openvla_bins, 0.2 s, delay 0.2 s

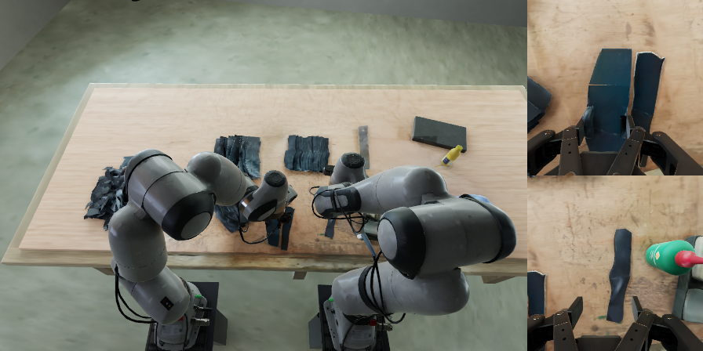R 274 128 1188, 2 49 87, 99 12 -9, 70. L 41 196 1226, 1 53 85, 99 11 -9, 58. Camera 1178, -1 -53 -85

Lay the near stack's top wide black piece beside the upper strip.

128 128 128 128 128 128 200 128 127 126 128 128 128 209
